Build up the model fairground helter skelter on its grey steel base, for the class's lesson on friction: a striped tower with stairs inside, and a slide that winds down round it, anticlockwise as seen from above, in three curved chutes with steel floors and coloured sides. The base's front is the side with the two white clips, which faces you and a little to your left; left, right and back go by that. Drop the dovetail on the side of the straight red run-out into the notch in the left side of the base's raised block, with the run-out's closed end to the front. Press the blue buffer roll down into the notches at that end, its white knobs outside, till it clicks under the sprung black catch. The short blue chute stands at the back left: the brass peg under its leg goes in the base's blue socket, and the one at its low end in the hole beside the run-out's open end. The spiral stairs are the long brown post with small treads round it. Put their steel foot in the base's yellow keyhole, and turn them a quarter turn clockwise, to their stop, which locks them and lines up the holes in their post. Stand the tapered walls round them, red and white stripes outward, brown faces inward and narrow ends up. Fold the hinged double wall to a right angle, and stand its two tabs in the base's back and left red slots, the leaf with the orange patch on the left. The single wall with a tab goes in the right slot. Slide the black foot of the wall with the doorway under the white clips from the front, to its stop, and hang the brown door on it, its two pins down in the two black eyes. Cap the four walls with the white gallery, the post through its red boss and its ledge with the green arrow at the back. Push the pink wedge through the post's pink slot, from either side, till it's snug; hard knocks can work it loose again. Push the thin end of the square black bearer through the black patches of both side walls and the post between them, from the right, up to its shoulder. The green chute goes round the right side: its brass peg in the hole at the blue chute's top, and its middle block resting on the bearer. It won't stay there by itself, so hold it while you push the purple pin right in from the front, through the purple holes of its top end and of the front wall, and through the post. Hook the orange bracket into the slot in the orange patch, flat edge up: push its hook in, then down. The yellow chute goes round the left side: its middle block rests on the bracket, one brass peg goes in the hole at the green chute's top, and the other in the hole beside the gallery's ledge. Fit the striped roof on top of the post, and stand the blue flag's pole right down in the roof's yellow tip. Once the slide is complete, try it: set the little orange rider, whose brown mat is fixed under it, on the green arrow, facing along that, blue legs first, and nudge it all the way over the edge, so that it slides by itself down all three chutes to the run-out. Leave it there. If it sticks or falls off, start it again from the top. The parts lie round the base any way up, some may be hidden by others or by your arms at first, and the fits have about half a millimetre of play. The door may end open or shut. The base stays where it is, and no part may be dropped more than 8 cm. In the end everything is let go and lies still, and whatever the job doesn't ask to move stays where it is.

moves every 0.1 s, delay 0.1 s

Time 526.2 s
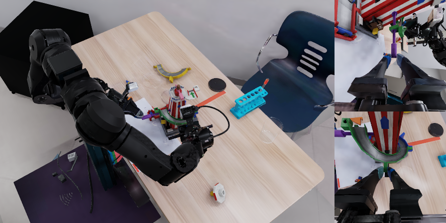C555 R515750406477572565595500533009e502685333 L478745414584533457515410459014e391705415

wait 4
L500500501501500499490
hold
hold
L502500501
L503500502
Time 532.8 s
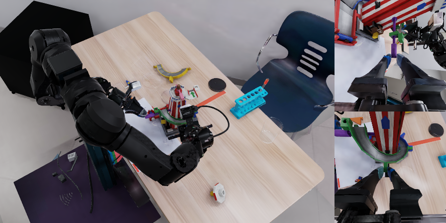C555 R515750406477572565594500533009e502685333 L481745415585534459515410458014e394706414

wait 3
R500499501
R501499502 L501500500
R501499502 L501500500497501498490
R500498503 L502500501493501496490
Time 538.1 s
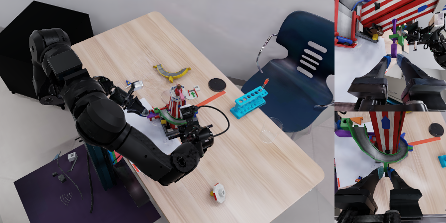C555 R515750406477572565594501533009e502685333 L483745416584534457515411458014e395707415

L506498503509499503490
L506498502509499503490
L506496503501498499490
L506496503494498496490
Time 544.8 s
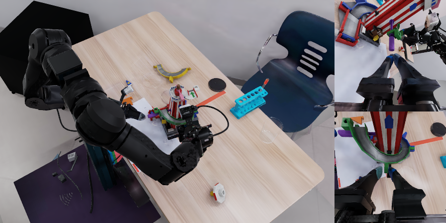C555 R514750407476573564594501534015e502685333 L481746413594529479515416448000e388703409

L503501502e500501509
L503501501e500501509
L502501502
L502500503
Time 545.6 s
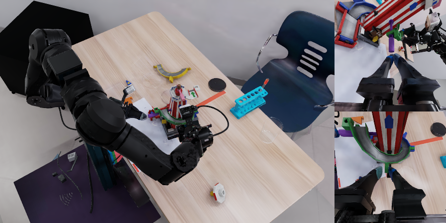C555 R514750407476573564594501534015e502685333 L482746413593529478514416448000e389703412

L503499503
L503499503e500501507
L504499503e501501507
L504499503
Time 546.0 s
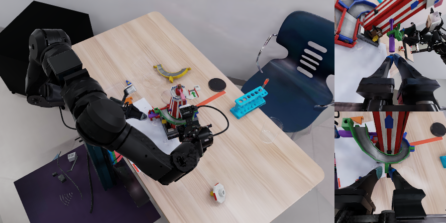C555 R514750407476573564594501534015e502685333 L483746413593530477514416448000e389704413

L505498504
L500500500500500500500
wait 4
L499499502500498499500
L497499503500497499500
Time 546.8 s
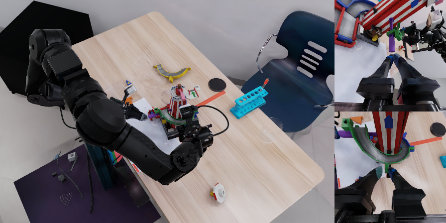C555 R514750407476573564594501534015e502685333 L483746412593530477514416448000e389704414

L496499504500496499500
L496499504500496499500
L497500503500497499500
L497501501
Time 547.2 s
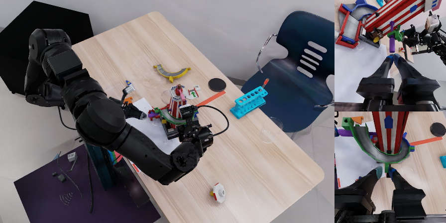C555 R514750407476573564594501534015e502685333 L482746414594528480515416448000e388703413

L498501500
hold
hold
L498501500
hold
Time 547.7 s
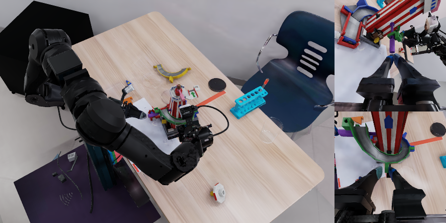C555 R514750407476573564594501534015e502685333 L482745414594528481515416448000e388703413

hold
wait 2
L501501500
L502502501501501501500
L503501501
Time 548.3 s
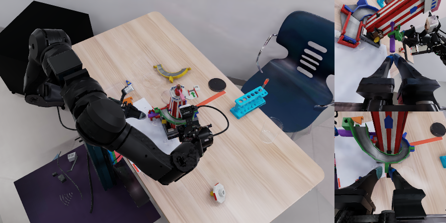C555 R514750407476573564594501534015e502685333 L481746414594528481515416448000e388703413

L504500501500500500500
L504499503
L503498504
L503498505
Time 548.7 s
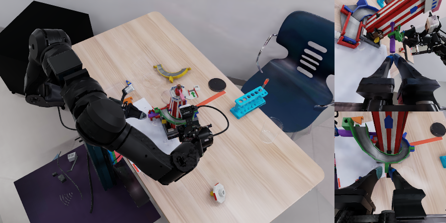C555 R514750407476573564594501534015e502685333 L482746414594528481515416448000e388703413

L503499506
L503499506
L503498506
L503498507e501501510
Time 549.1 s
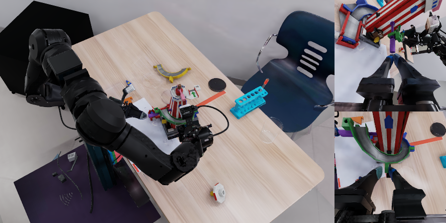C555 R514750407476573564594501534015e502685333 L482746414594529480515415449000e388703413

L504498508e501501510
L505498507
L506498507
L500500500500500500500
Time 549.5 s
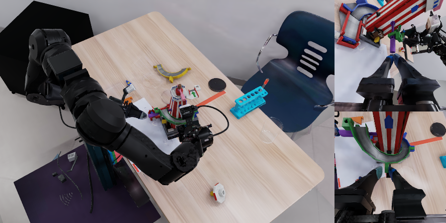C555 R514750407476573564594501534015e502685333 L482746414593529479515415449000e388703415

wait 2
L501499502
L501499502
L501498501
L500498501
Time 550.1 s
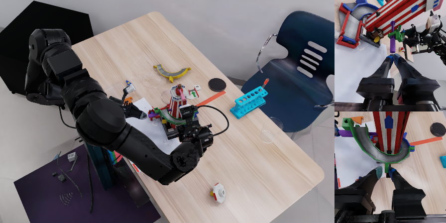C555 R514750407476573564594501534015e502685333 L482746414593529479515415449000e388703415

L500497501
L501497501
L501497501
L502496502
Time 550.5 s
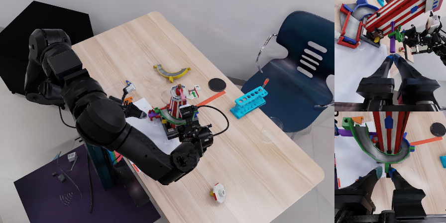C555 R514750407476573564594501534015e502685333 L482745414593530479516416449000e388703415

L504495503
L504496503
L505495503
L505496504
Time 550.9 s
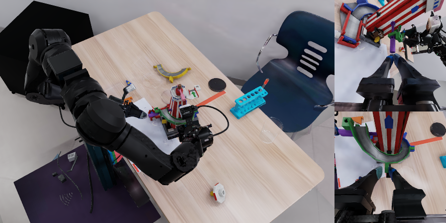C555 R514750407476573564594501534015e502685333 L482745414593531479517416449000e388703415

L506496504
L506496504
L507495504
L507495505
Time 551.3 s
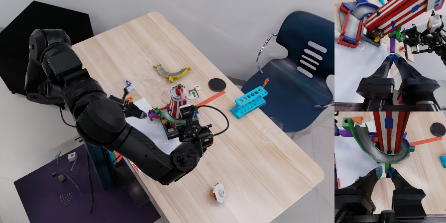C555 R514750407476573564594501534015e502685333 L482746414592531478517416449000e388703416

L506495504
L500500500500500500500
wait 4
L500499500
L500498500
L500497500
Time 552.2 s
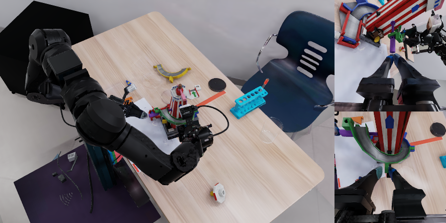C555 R514750407476573564594501534015e502685333 L483746414592532478517416449000e388703416

L501497500
L501497500
L501497500
L501496501
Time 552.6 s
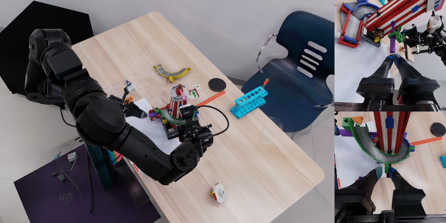C555 R514750407476573564594501534015e502685333 L483745414592532479518416449000e388703416

L501497500
L501497501
L501497501
L501497501
L501498501
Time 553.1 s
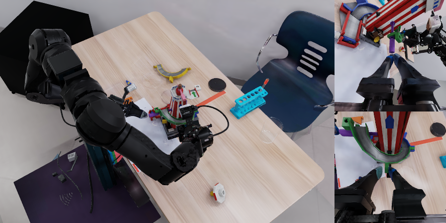C555 R514750407476573564594501534015e502685333 L483745414592532478517416449000e388703416

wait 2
R501500501 L501500501
R503500502
R503500502 L502500500
R504500503 L502500500
R503499503 L502500499
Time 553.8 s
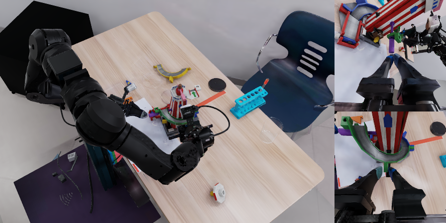C555 R515750407476573564594502534015e502685334 L483745414592532478517416449000e388703416

R504499503 L502500499
R503500503 L502501499
R503500503 L502501499
R502500502 L502500499
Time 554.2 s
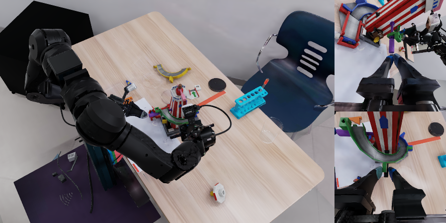C555 R516750407476573564594501533015e503685335 L483745414592532478517416449000e388703416

R503500502 L502500499
R502500503
R501500502 L501499499
R499500500 L500499500
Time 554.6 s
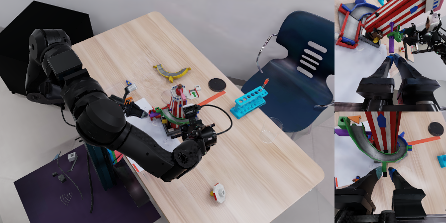C555 R517750407476573564594501534015e503684336 L483745414592532478517416449000e388703416

R498501499 L500500501
R498501499 L497504499
L497503499
L497503499
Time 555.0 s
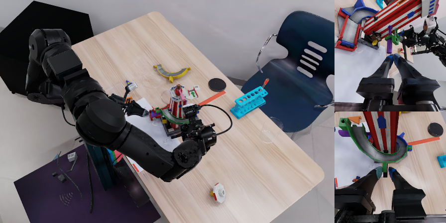C555 R517750407476573564594501534015e503684335 L484743415593530479516416449000e388703416

L497504499
L497504499
L498503499
L498502499
L498502500
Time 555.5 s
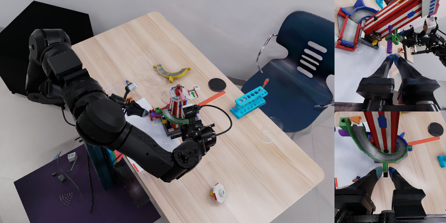C555 R517750407476573565594501534015e503684335 L484743415593530479516416449000e388703416

hold
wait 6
R501497498
R502495496
R504489491
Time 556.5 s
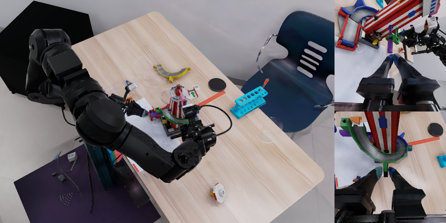C555 R517750407476572565594501534015e503684334 L484744415593531479516416449000e388703416

R505485488
R505484487501503499500 L492498501502500502500
R502485490503506499500 L484497503503500504500
R500487487506511499500 L477501510507502510500
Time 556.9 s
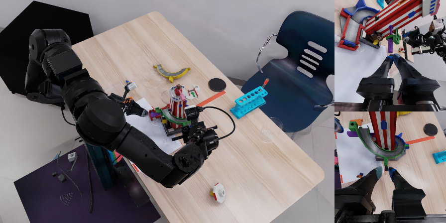C555 R518745402479571567595500530015e503679329 L483743416593532480517416448000e387703416

R498488483508514499500 L474508515509503516500
R498488480509515499500e481494468 L474509520511504517500
R497487482509515499500e481493471 L475508520512504516500
R497487482509515499500 L475508521512504516529
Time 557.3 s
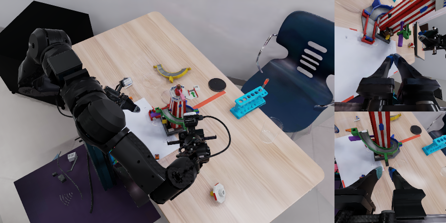C555 R519740395495564577599496510015e498676318 L474746422583552481531428438000e381698420

R496487481509515499500 L475508521511504516529
R497487481509515499500 L475508521512504516522
R497487481509515499500 L476508521512503516505
R497488481509516499500 L476507521511503516500
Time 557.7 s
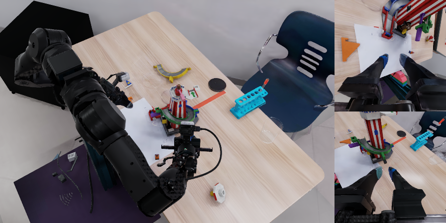C555 R518735388515553584599493487015e493670309 L464750430568572488542448426029e378695426

R497489481509515499500 L476507521511504517500
R495490480508515500500 L476507522512504517500
R497490480508515500500 L478507522512504516500
R496490480509515499500 L479506521511504515500
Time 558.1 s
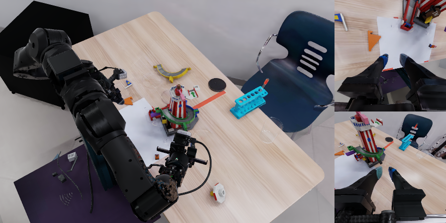C555 R519729380535541584593494464015e491665306 L453754439548588498549471418029e377692432

R496491482508514499500 L481505520510504514500
R496495488504509501500 L489503514507503509500
R498495490504507500500 L492503511506502507500
R500493490505508499500 L491504510506502507500
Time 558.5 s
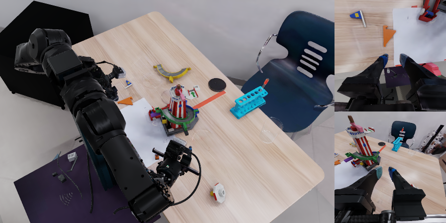C555 R518726374550532581586497448015e490662305 L446756445532594507549489414029e378690437

R498497492503506500500 L493503508504502506500
R498497494502504500500 L496505506503501504500
R500497495502504500500 L499506506503501503500
R500498495502504500500 L499507504502501503500
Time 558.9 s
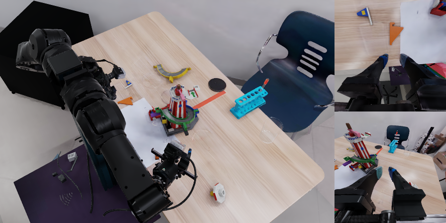C555 R517724371557528578581499441015e489662304 L443758448525596511548498412029e379690438

R500499497502503500500 L501505503
R499500499 L502505502
L503506500
L504507499
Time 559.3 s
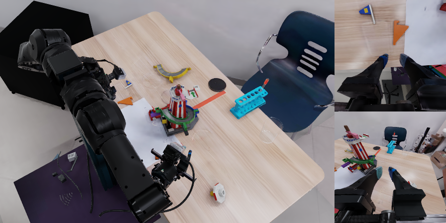C555 R518723369559526576579499439015e489662304 L442760450522597513548501412029e380691439

L505506499
L505503499
L505501498
L504500498
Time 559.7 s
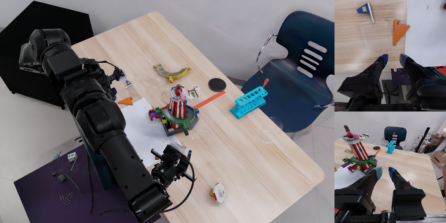C555 R518723369559526576579499439015e489662304 L443762451522597513548501412029e381692438

L503500498
L503500498
L503500498
L502500499
hold
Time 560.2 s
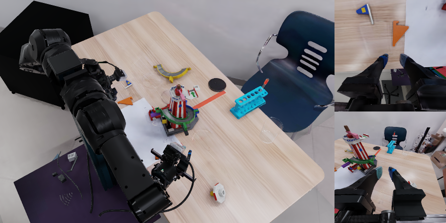C555 R518723369559526576579499439015e489662304 L443762450522597513548500412029e381692438

hold
hold
L503507500
L506515501
L506518501
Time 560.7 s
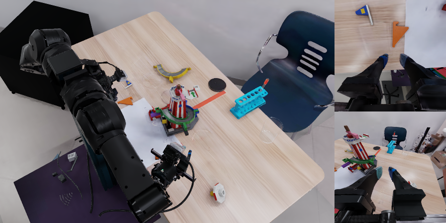C555 R518723369559526576579499439015e489662304 L444764450523597513548501412029e382693438

L507517502
L506514502
L504511501
L503508501
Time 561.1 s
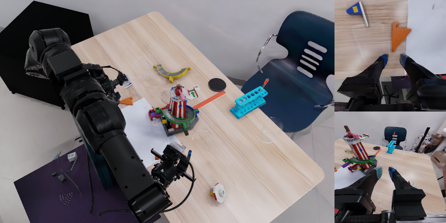C555 R517723369559526576579499439015e489662304 L446770451523597513548500412029e385696437

L502507501
L502505501
L501504501
L501502501500500499471
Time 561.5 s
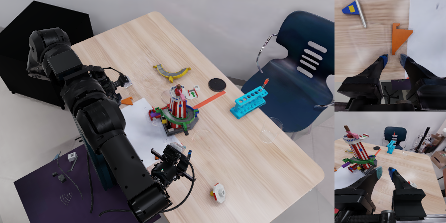C555 R517723369559526576579499439015e489662304 L446772451523597513548500412029e387698436

L500501500500500499471
L499500500500500500484
L499501500500500501494
L499501499500500500494
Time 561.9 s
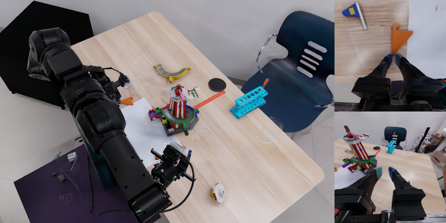C555 R517723369559526576579499439015e489662304 L447773452524596513548500412008e387698436

L499500500500500500494
L497498500
L498495501
L498492501
L497490501
L497486501
L497482502
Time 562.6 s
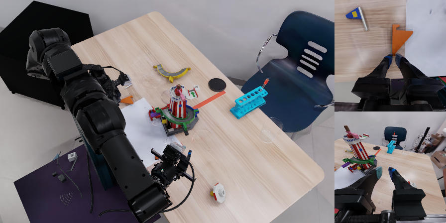C555 R517723370559526576579499439015e489662304 L447769451525596513547500412008e386697437

L497479502
L497478502
L497487501
L498495502
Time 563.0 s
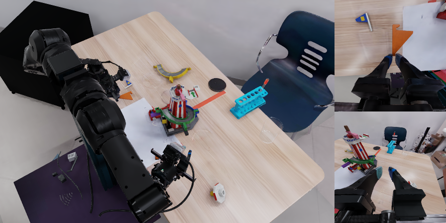C555 R517723370559526576579499439015e489662304 L447762451525596513547499412008e384694438

L497499501
L497500501
L497500501
L498500501
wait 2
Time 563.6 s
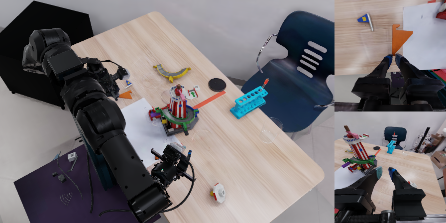C555 R517723370559526576579499439015e489662304 L447761452524596513547500412008e383693439

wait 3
L504498500503503499494
L508496500506506497494
L514493500510510495494
L517492500513513495494
L518491499514514494494
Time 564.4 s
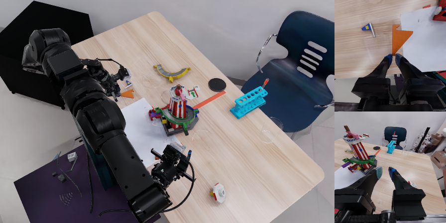C555 R517723370559526576579499439015e489662304 L449760452528594519541506409008e383693439

L519490499513514494494
L520490500514514494494
L520490500514514493494
L520490499513514493494
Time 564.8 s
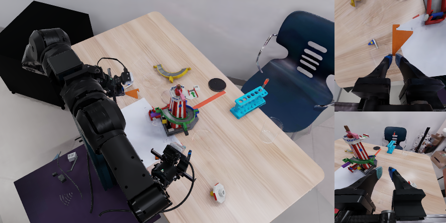C555 R517723370559526576579499439015e489662304 L456756452540586532522524406008e384693440

L520490500514514494494
L520490500514515494494
L520490500514515494494
L519491500514514494494
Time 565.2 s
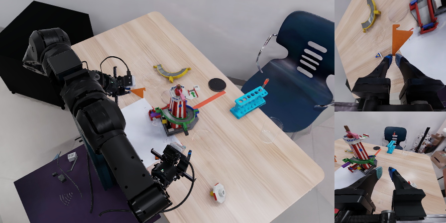C555 R517723370559526576579499439015e489662304 L463752452554575539507541409008e385694440

L519491500514514494494
L519491500514514495494
L519491500514514495494
L519491500514515494494
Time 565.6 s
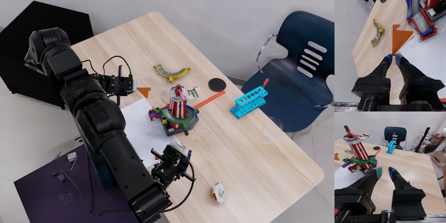C555 R517723370559526576579499439015e489662304 L470748453567562541495559419008e386694442

L519491500514515494494
L518491501514514495494
L519491501514514495494
L519491501514514494494
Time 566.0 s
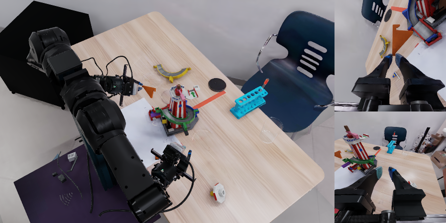C555 R517723370559526576579499439015e489662304 L476745453579549538486574434008e388694443

L518491501515514494494
L518490501515514495494
L519490500514514495494
L520489501515514494494
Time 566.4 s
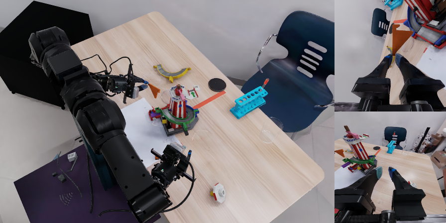C555 R517723370559526576579499439015e489662304 L483741452588536530481586453008e391694445

L519490501515514494494
L519490501514514494494
L520489501514514494494
L520489501515514494494
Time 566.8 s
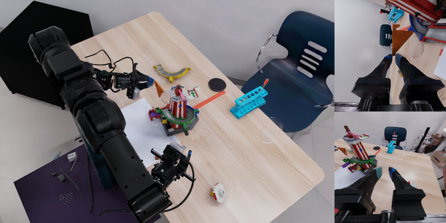C555 R517723370559526576579499439015e489662304 L489738453595524518480595476008e395695447

L521489500515514493494
L520489499514514494494
L521489499514514494494
L521488500514514493494
